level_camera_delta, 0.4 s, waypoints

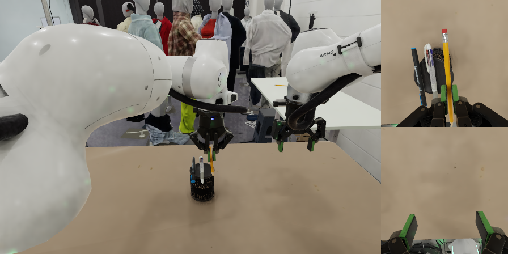R 308 376 603, 1 100 -1, 100 -1 -2, 82. L 49 387 605, -1 100 0, 100 1 -3, 6. Camera 539, -2 42 91, 100 4 0

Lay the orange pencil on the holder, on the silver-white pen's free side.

R500500500501500500499 L494532501500500500494
